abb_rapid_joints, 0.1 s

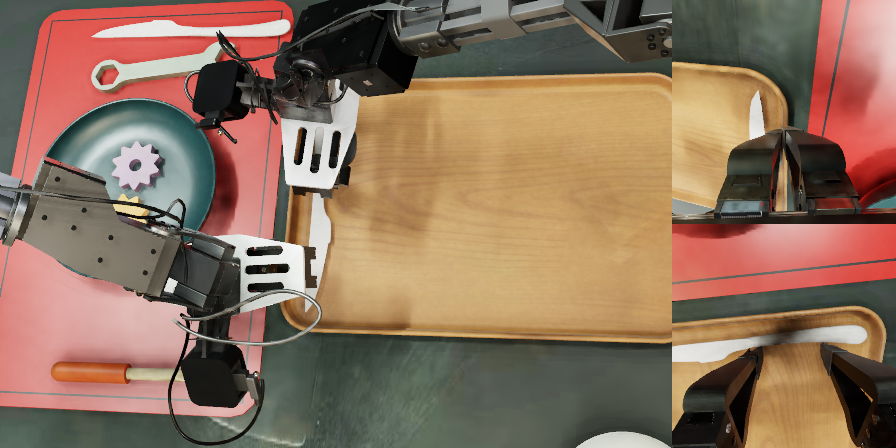R joints -13 26 8 1 46 -11, 106 -16 16, 1 16 -99, 100 -6 0, 59. L joints -10 24 15 21 44 66, -17 22 17, 20 -21 -96, 1 98 -22, 5. Camera -251 -205 841, 32 20 -93, 7 -98 -19
T_ROB_R: MoveAbsJ [-13.1,26.2,7.7,1.0,46.3,-10.6], vmax, fine, tool0;
T_ROB_R: g_MoveTo 59.3;
T_ROB_L: MoveAbsJ [-10.3,23.9,14.7,20.9,44.5,66.3], vmax, fine, tool0;
T_ROB_L: g_MoveTo 5.1;

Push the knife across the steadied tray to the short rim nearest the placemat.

T_ROB_R: MoveAbsJ [-12.4,25.9,6.8,1.2,46.6,-10.4], vmax, fine, tool0;
T_ROB_R: g_MoveTo 60.6;
T_ROB_L: g_MoveTo 0.0;
